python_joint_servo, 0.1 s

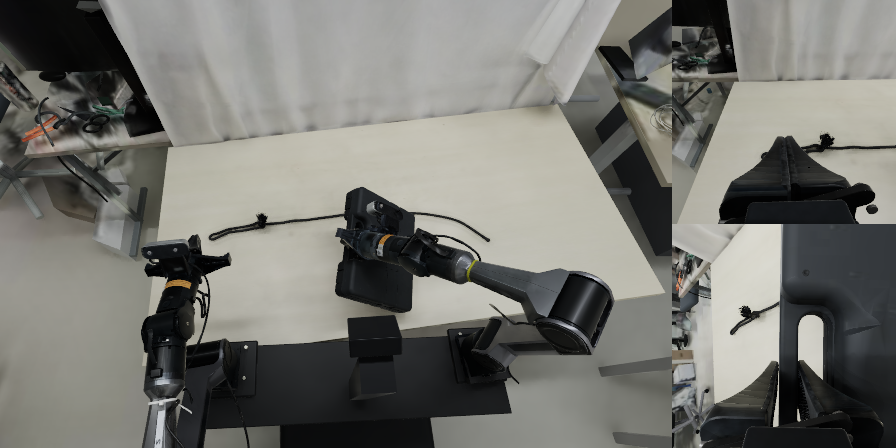R joints 45 83 -43 1 10 64, 245 -13 188, 47 55 -70, -8 -76 -65, 15. L joints 8 30 -19 -8 19 8, 227 322 260, 90 8 -42, 9 -100 1, 0. Camera -102 25 956, 45 -1 -89, -5 -100 -1
right.servo_j([0.789, 1.442, -0.757, 0.011, 0.174, 1.126])
right.gripper.move(0.015)
left.servo_j([0.144, 0.529, -0.339, -0.138, 0.327, 0.144])
left.gripper.move(0.000)

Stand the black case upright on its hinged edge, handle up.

right.servo_j([0.846, 1.422, -0.747, 0.035, -0.056, 1.217])
right.gripper.move(0.000)
